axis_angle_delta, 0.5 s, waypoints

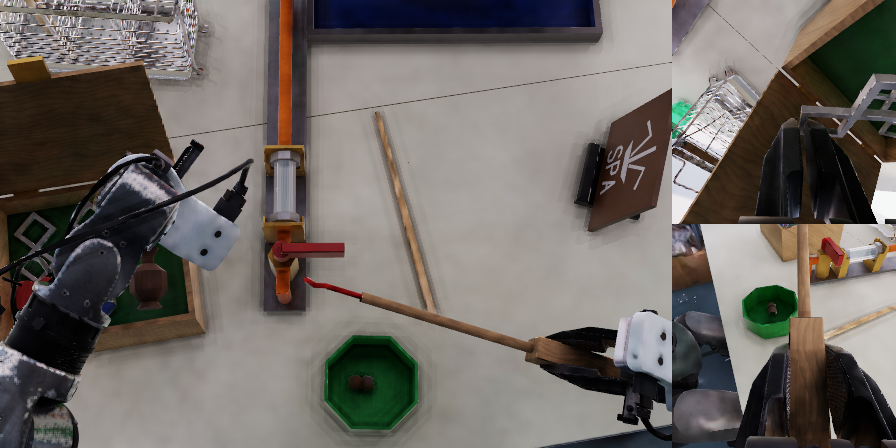R 188 -206 132, 35 84 -40, 92 -39 0, 20. L 407 131 135, 49 5 -87, -63 71 -31, 4. Camera 72 8 930, 32 -5 -95, -16 -99 0

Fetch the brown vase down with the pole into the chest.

right position: 0.2 0.0 0.0; rotation: -0.26 -0.44 -0.86 0.3; gripper: 0.0
left position: 0.7 1.1 -1.8; rotation: 0.64 0.31 0.71 5.6; gripper: 0.0
